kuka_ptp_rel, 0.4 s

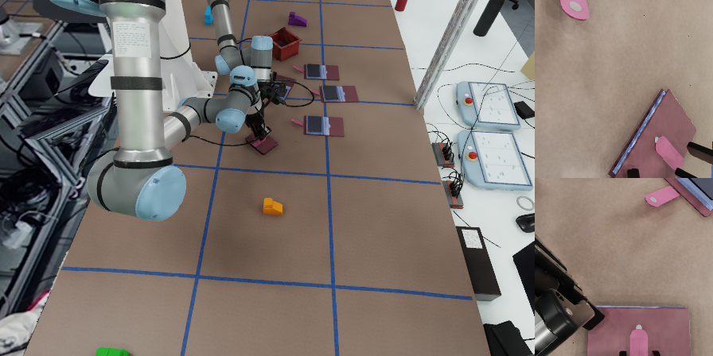R joints 25 -86 112 -64 101 27, 340 -271 45, 14 15 -98, 73 -68 0, 25. L joints -18 -149 -58 -147 -107 -88, 332 -211 26, -1 -61 -80, -2 -80 61, 0. Camera 407 -1153 1001, -2 59 -81, 100 6 1

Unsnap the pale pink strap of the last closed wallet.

R: PTP_REL {A1 -0.03, A2 0.56, A3 -0.94, A4 0.38, A5 -0.03, A6 0.02}
R: GRIP(25.3)
L: PTP_REL {A1 -0.03, A2 0.00, A3 -0.09, A4 -0.13, A5 -0.03, A6 -0.02}
L: GRIP(0.0)
